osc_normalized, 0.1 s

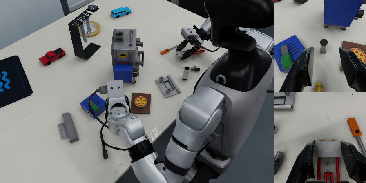R 267 -237 25, 34 65 -68, 89 -46 0, 40. L 279 134 81, 66 -56 -51, -65 -76 1, 41. Camera -78 437 711, 40 -46 -79, -75 -66 0

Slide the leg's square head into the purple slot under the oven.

[-0.001, -0.002, -0.012, 0.000, 0.000, 0.000, 1.00, 0.000, 0.000, 0.000, 0.000, 0.000, 0.000, -0.02]
